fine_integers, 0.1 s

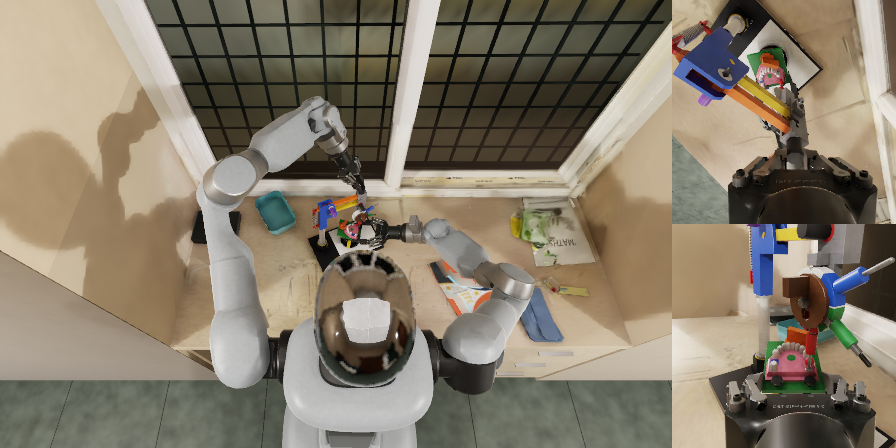R 533 -20 81, 17 95 -25, 98 -17 0, 70. L 570 -35 303, -17 -43 -89, 93 -38 1, 20. Camera -151 26 1309, 50 2 -86, 0 -100 -2
53337,-2033,8121,-15378,-12883,-11874,6995,56975,-3522,30303,23375,15641,-5645,1990

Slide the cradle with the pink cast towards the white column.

53376,-2167,8118,-15378,-12884,-11874,2861,56810,-3624,30230,23414,15607,-5648,0
